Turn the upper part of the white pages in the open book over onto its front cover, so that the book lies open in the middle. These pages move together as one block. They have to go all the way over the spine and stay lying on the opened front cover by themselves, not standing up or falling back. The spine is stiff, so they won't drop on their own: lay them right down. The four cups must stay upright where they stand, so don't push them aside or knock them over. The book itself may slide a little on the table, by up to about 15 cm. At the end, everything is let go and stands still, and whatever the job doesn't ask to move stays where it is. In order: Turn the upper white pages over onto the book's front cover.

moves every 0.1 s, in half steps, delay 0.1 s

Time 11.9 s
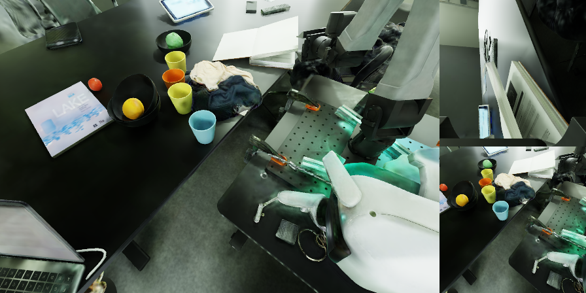C558 R567592423504533594515593467048

R476374510530504473494
R469390508530502473507
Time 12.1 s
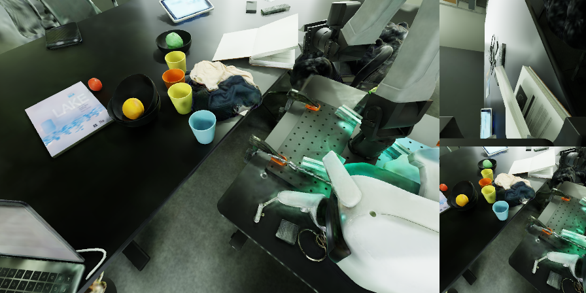C558 R566584424507528596520594471043

R479466507520504474500
R489528503511504476500
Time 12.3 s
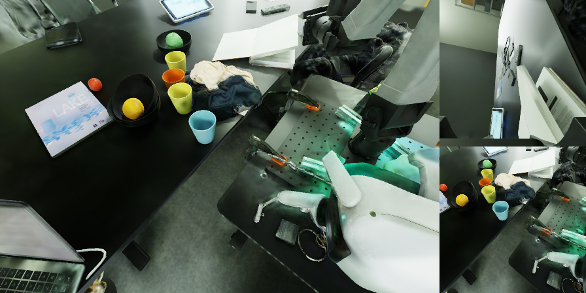C558 R564576425508520598524595479046

R491564502508504479500
R489576501503502482500
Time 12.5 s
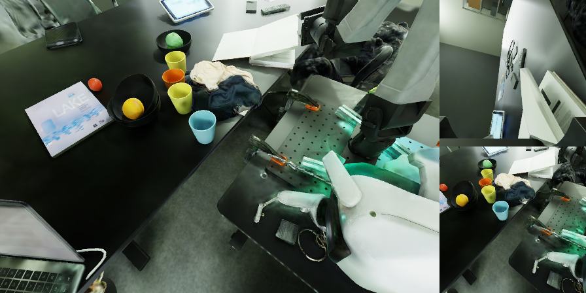C558 R563579426511517598528594480046

R487552503506500487500
R488526507508498492500
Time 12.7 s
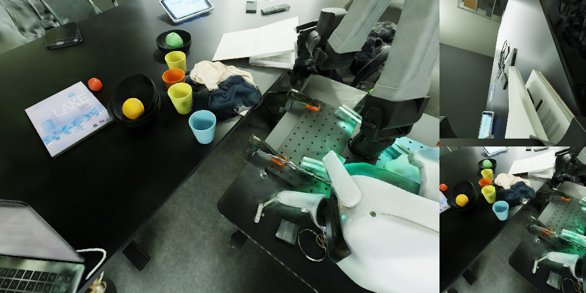C558 R564589426513519597531592478046

R487512511510496494500
R485508510510496494500
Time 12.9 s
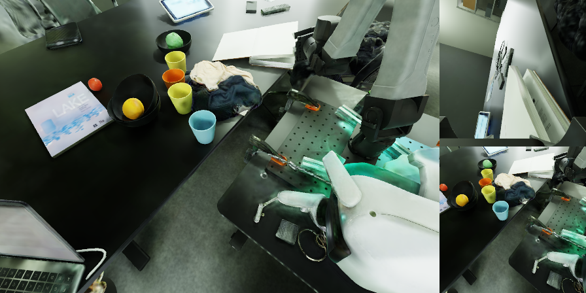C558 R564592426514519597531592478046

R483500508510494494500
R485498510507494496500
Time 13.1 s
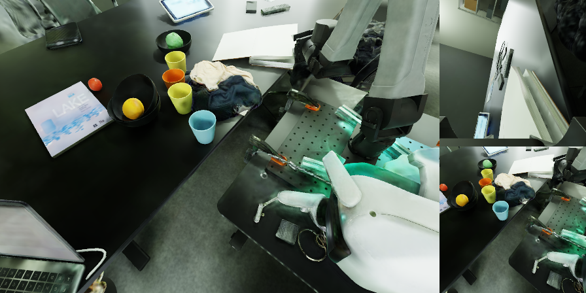C558 R564594427514518597531593479046

R485498510505494495500
R486502513504494495500
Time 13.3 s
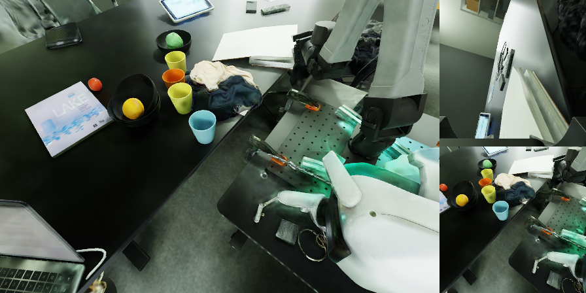C558 R564594427514516598531593480046

R489508511502494494500
R489512509500494494500
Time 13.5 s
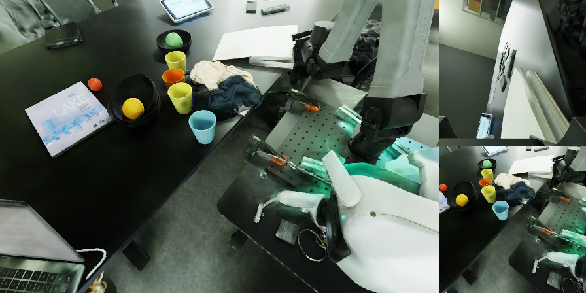C558 R564594429514515598531593481046

R489514509500494494500
R486510504500494494500
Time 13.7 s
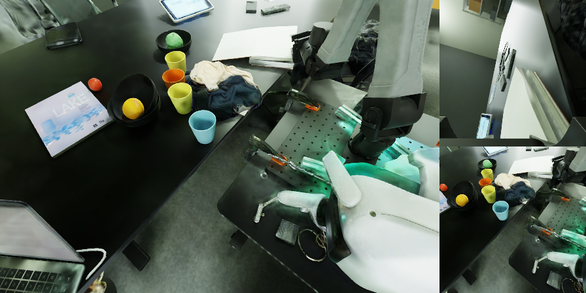C558 R564595430514515598531593482046

R487506501500494494500
R488502499500494494500
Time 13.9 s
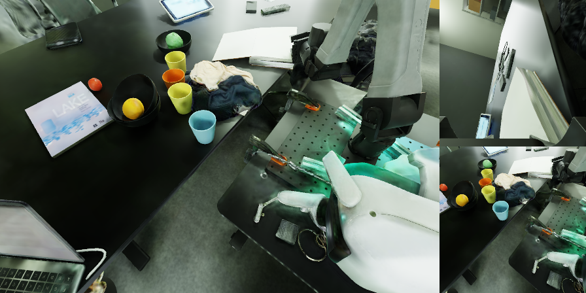C558 R563596430514515598531593481046

R488500499500494494500
R488500499500494494500
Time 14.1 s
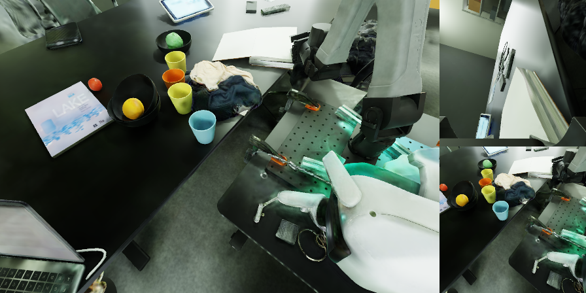C558 R563596430514515598531593481046

R490500499499494496500
R492500500
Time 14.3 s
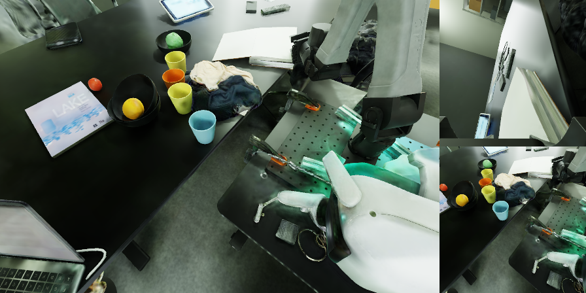C558 R563596430514515598533593482046

R494500500
R494500498
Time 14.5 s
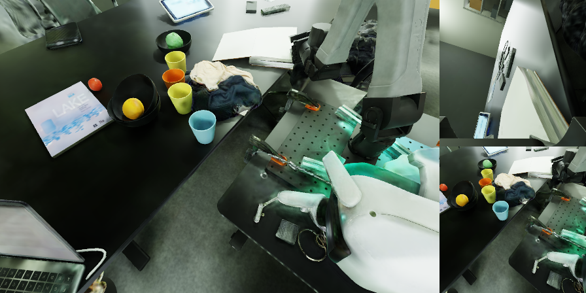C558 R563596430513515598534592482046

hold
hold
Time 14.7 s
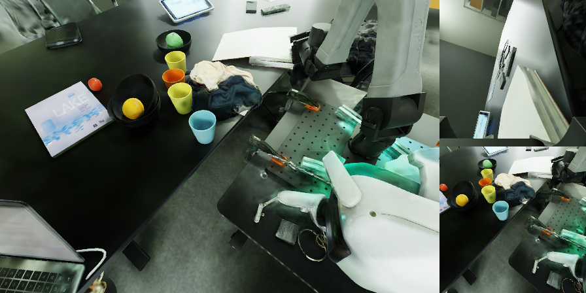C558 R563596430512515598534592482046

hold
R518490497497502512506
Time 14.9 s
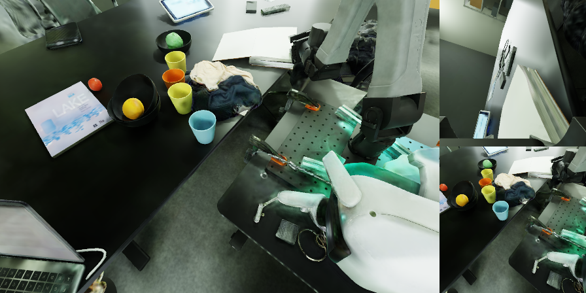C558 R563596430512515598534592482046

R536482491494504521506
R557480483491506533514
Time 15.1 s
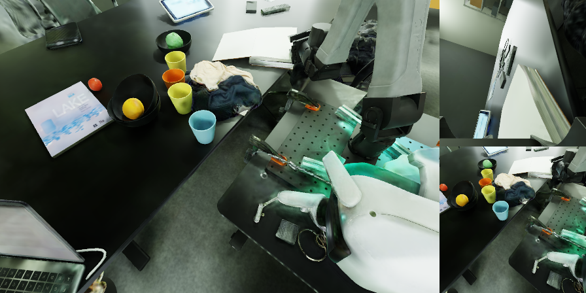C558 R563596430511515598533593482050

R577480476487508538510
R558484479491506533506
